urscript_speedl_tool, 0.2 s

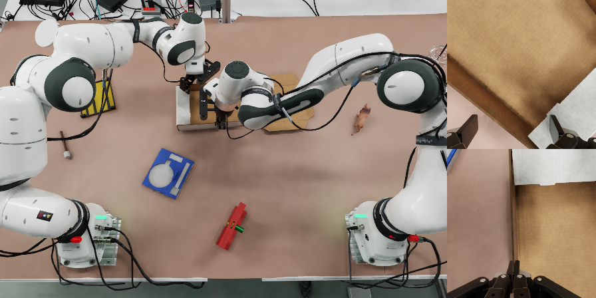R -35 989 478, -21 98 -2, -4 1 100, 4. L -141 1001 660, -10 99 -10, -65 -14 -75, 89. Camera 1037, -1 94 34, 100 1 0

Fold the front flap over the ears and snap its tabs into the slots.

speedl(in_tool([0.001, 0.000, -0.003, 0.00, 0.00, 0.00]), a=5) # right
rq_move(255) # right
speedl(in_tool([0.004, -0.002, 0.008, 0.15, 0.02, -0.07]), a=5) # left
rq_move(0) # left
